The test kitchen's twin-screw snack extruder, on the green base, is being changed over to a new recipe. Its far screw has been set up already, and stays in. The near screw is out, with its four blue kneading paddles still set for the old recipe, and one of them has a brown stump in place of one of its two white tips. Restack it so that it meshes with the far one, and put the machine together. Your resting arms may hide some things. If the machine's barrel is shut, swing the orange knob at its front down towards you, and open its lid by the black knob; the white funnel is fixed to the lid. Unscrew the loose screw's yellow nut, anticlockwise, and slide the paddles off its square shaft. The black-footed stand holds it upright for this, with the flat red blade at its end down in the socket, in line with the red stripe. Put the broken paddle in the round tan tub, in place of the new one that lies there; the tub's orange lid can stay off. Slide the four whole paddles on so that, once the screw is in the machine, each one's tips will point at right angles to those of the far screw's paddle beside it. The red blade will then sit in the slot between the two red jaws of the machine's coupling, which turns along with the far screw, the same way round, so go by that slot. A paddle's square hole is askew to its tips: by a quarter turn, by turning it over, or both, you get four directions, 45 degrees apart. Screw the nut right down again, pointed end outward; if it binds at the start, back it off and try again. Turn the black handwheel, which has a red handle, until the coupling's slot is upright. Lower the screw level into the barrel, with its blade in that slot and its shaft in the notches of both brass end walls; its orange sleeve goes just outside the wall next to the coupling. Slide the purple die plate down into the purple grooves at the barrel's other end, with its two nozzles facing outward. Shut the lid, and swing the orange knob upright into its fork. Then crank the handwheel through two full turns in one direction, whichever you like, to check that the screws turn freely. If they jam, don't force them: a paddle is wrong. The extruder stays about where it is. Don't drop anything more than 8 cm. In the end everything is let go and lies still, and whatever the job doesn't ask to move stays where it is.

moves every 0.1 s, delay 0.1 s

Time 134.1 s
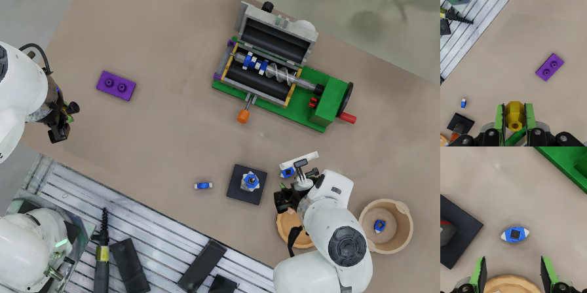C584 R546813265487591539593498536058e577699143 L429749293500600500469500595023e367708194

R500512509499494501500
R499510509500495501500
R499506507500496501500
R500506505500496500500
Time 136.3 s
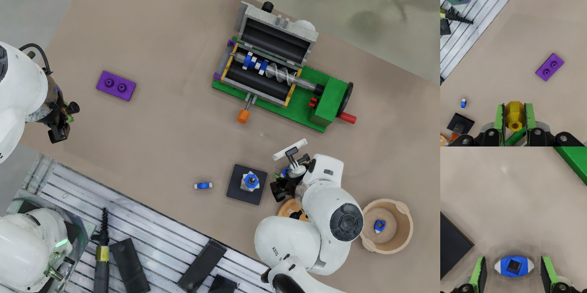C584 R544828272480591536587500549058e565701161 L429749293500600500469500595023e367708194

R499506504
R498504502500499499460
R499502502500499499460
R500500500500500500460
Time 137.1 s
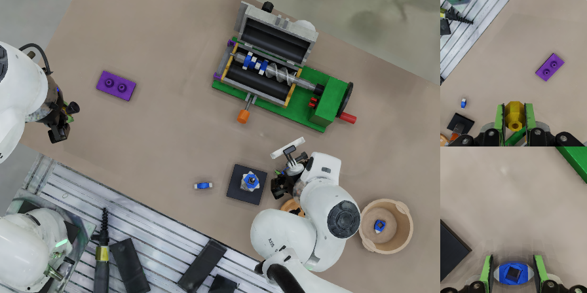C584 R543830273481591536587499549043e563701162 L429749293500600500469500595023e367708194

R500477500
R500460499499503501490
R502453497499506501490
R500448498499507499490
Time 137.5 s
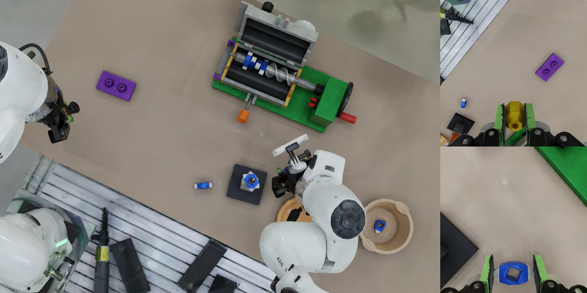C584 R543819274481591536588500547043e571700156 L429749293500600500469500595023e367708194

R497448498499508499490
R496449498499509499490
R496448498499509499490
R494449496499509500490
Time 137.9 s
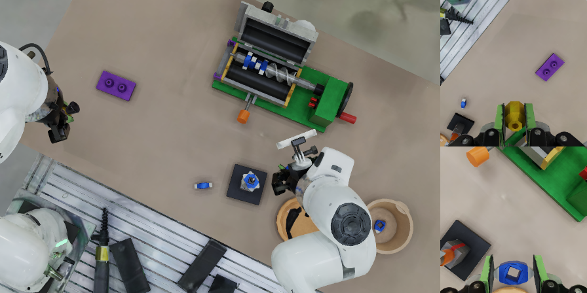C584 R542797273485591538593500536043e580699143 L429749293500600500469500595023e367708194

R492449496499508500490
R487451495500508500490
R484451494500509499490
R475457491500509499490
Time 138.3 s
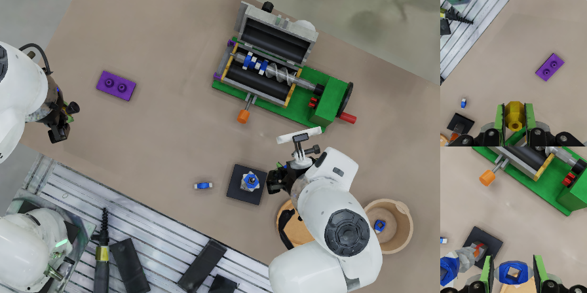C584 R538776272490591539597501524043e581699136 L429749293500600500469500595023e367708194

R469462490499509499490
R472478491500506500490
R481491494500504500490
R489501497500503500490
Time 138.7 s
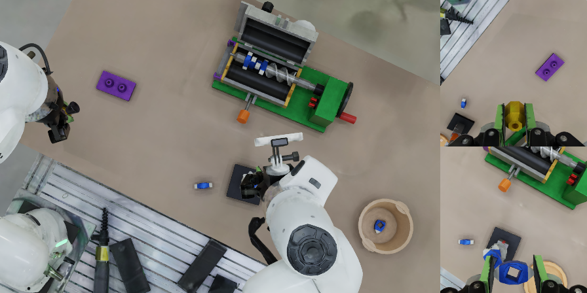C584 R527763268494591540599501514043e580699133 L429749293500600500469500595023e367708194

R489499498
R489497498500502500490
R492498498
R493499499500502500490
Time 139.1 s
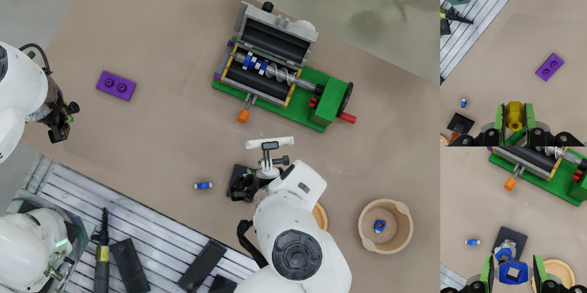C584 R523762267495591540599501511043e579699133 L429749293500600500469500595023e367708194

R493499499
R493499499
R494499499500501499490
R496500500
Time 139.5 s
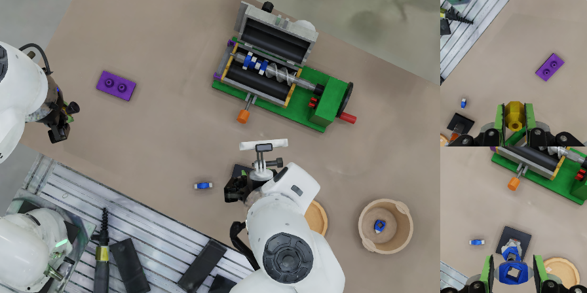C584 R520762266495591541600501510043e578699134 L429749293500600500469500595023e367708194

R498500500
hold
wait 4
R499501500501501500490
R499505500
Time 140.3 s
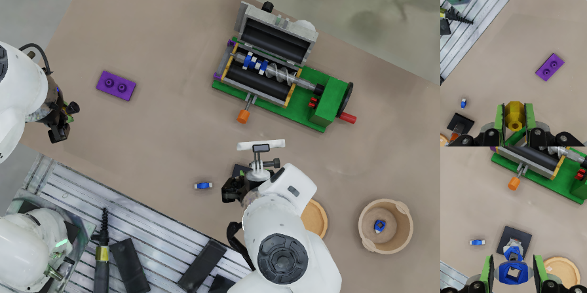C584 R519762266496591541600500509043e577699134 L429749293500600500469500595023e367708194

R499508500
R500512500
R500514501
R500517501
